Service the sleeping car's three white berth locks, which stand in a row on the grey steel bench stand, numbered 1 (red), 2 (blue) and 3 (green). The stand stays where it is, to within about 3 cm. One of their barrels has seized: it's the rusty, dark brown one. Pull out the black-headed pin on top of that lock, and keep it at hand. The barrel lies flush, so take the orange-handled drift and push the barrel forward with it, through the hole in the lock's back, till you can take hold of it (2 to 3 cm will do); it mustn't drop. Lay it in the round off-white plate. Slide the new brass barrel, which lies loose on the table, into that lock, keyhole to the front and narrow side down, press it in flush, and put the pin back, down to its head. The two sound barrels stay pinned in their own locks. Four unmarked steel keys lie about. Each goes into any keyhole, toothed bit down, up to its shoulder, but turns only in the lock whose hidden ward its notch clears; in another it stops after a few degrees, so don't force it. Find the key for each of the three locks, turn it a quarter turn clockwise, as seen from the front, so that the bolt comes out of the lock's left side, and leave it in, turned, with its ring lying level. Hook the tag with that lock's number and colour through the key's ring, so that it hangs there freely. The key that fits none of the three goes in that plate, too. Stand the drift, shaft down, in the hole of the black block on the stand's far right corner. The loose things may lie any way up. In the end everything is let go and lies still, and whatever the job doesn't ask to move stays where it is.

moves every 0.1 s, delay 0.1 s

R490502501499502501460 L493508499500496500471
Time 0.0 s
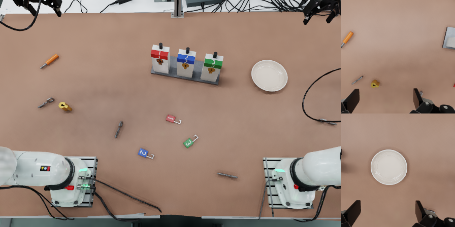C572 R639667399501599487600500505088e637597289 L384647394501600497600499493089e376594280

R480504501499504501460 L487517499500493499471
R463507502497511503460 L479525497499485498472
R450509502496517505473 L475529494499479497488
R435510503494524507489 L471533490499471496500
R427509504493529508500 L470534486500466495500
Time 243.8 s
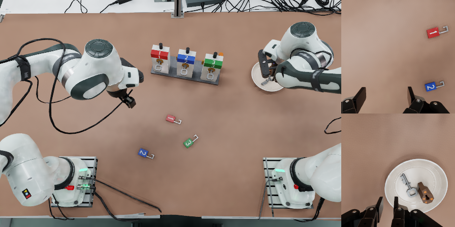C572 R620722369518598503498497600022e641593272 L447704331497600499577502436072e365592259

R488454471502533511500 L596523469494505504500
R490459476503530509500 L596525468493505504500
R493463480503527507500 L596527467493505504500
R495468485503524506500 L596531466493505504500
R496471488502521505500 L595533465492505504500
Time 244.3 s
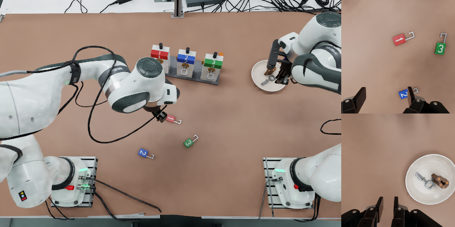C572 R615707358505600499535499594022e652594256 L478708318494600498571503430072e385593268

R497474491502516503500 L591537464492505505500
R498476494502512501500 L587540464492505505500
R499483498503508500500 L577543466492506506500
R501489502503506499500 L570546468491506506500
R502494505502505499500 L556550474492505506500e564544525
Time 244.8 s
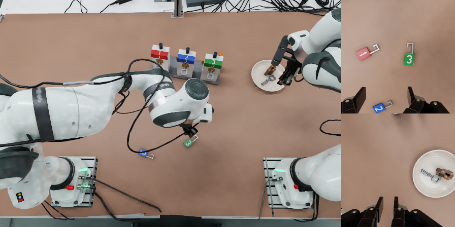C572 R613699352500600499547501588022e657596248 L506717305492600496564502423072e408601274

R503496506502504499500 L545553478492504505500e556543523
R503497507502504499500 L529553485493503505500
R503496508502504499500 L517551492495502504500
R502497507502503499500 L509544498496500503500
R500497507502502499500 L505539500497500502500
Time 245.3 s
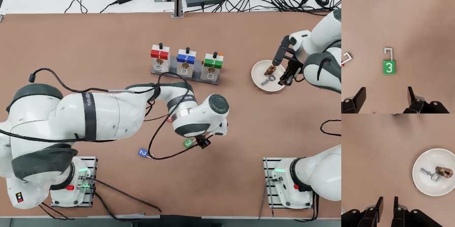C572 R613698352500600499550501587022e657596246 L518732297488599492560501420072e423610278

R499498506 L504528501497500502500
R499498506 L504521501
R500499504 L504516501
R500499504 L504515501
R500500503 L504515501
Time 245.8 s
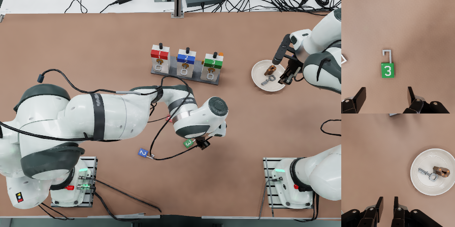C572 R613698353500600501551499586022e656596246 L518737297487599491560501420072e425613279

R501501502 L504514502
R501502501 L504511502
R501502501 L504507501
R501502501 L502502500
R501502501 L500498499
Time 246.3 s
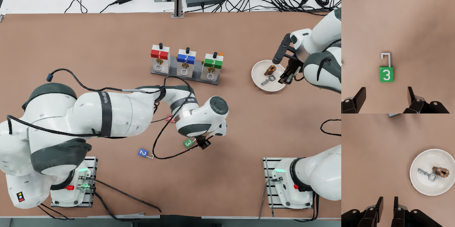C572 R613697353500600501551499586022e656596246 L520741298486598489561500421072e428615281

L498496499
L496495499
L496496499
L496497499
L496497500
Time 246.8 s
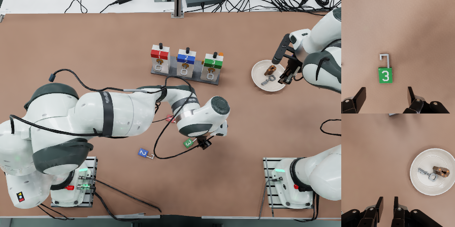C572 R613698354501600500551499586022e656596247 L520741298486598489560499420072e428616281

L497497500
L497497500
L497498500
L497499500
L497500500
L497501500
